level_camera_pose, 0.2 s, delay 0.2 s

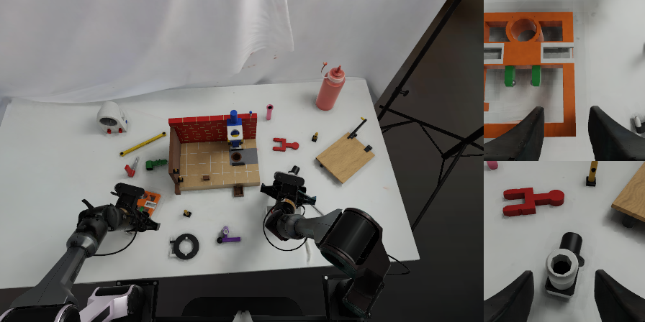R 148 881 339, 25 59 77, 96 -4 -28, 48. L -304 859 216, 8 97 25, 97 -1 -26, 34. Camera 940, -1 91 42, 100 1 0
R537720335525559577596496472048 L424715304508597525597499474034

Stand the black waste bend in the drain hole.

R538721338525558578596497471048 L424715304508597525597499474035
